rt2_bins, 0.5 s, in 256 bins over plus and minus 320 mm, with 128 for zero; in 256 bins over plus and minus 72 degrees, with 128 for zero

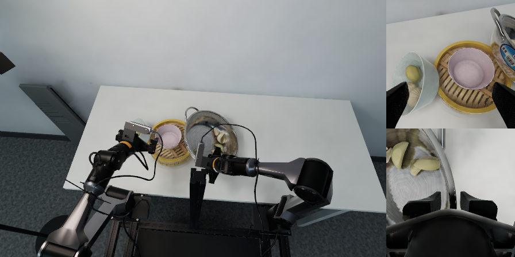R 179 -22 80, 33 25 -91, -94 12 -31, 29. L 220 240 217, 74 -21 -64, -27 -96 1, 98. Camera -188 26 981, 52 3 -86, 8 -100 1

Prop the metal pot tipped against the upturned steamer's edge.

0 125 126 141 129 127 128 178 128 128 128 128 128 128 1
